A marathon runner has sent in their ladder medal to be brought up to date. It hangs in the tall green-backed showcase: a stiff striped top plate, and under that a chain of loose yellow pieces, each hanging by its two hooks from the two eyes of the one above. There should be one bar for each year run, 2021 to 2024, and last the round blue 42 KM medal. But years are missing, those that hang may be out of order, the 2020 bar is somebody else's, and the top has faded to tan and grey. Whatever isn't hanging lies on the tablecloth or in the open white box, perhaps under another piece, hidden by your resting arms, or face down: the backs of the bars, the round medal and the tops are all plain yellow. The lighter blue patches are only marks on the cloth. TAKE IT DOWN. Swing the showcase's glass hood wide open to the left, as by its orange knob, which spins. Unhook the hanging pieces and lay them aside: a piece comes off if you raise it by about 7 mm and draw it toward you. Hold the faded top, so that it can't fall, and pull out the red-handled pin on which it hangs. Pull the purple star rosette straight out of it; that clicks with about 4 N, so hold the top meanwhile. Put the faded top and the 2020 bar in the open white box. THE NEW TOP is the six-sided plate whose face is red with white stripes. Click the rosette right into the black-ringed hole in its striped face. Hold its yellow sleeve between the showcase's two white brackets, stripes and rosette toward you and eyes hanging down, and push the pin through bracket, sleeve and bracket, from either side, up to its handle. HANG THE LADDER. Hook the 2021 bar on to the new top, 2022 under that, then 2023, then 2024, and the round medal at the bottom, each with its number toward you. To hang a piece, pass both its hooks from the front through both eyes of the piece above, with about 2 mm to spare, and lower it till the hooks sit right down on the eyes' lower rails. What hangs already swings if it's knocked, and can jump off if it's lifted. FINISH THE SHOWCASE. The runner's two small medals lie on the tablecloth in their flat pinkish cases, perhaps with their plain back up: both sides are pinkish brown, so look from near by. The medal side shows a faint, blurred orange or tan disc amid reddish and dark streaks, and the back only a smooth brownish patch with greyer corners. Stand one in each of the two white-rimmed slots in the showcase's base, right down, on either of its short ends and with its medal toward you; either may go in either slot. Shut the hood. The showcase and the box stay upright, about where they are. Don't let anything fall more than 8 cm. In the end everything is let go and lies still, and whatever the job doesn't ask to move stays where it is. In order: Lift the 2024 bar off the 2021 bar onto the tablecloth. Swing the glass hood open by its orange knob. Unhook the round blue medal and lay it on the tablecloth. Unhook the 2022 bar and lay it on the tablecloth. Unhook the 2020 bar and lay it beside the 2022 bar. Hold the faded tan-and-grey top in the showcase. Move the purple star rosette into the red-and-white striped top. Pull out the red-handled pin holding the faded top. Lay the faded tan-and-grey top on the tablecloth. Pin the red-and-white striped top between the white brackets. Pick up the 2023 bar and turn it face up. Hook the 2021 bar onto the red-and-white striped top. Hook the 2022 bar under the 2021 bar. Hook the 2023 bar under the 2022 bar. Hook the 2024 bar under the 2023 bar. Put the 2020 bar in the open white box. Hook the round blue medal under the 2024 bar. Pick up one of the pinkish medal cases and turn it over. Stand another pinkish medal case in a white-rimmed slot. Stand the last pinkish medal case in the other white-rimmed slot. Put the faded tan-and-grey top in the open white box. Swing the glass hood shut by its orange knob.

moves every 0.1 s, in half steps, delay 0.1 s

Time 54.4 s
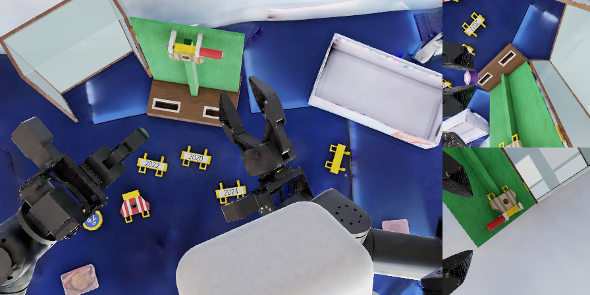C580 R505710315457483589550414508079e611707232 L461731294536574556563436544021e407701182

R516474466517478432500e570424537 L477582445451456457490
R499482494515480443500e546442538 L479580443449456459490
R479488522512482455500 L479580445448456461490
R467488540509490477500 L479578443448456465490
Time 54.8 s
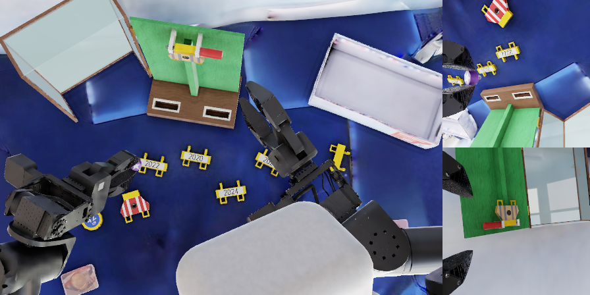C580 R506706312441499581506400503079e622695240 L456748282545580541525445580021e415704172

R465492550505498495500 L477576443446456467490e512498481
R474498529 L481572443445456471490e497492490
R495494511 L477574441444460477490
L488556454456470480490
